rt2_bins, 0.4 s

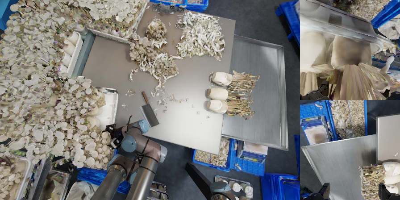R 370 -358 428, 49 -1 -87, 0 100 -1, 87. L 122 609 182, -59 69 -42, -76 -65 0, 87. Camera 334 371 1026, 16 8 -98, 38 -92 -1

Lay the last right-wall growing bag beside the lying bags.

0 128 128 128 128 128 128 1 117 141 123 128 128 128 1
